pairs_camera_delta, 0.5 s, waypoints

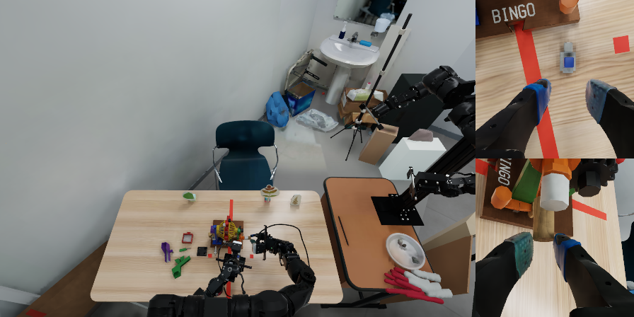R 69 402 1182, -74 -4 67, 2 -100 -3, 15. L -8 488 1144, 12 14 98, 97 17 -14, 29. Camera 1273, -1 -62 -78

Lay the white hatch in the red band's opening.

R: position x=+0 y=+0 z=+0 rotation rx=+0.0 ry=-0.1 rz=+0.0 grip=-15 | L: position x=+4 y=+8 z=+13 rotation rx=-0.5 ry=-0.2 rz=+0.2 grip=+1
